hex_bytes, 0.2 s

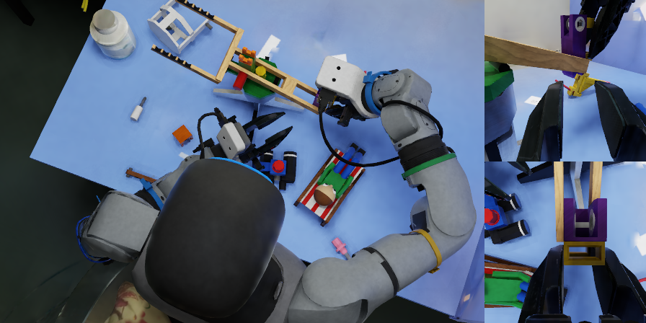R 150 876 292, -47 87 18, 38 2 93, 20. L 69 893 266, 87 -16 47, 47 0 -88, 24. Camera 1008, 0 98 22, 100 0 0

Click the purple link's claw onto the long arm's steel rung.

7FF7FE806800800800FFF800800800800800800B68
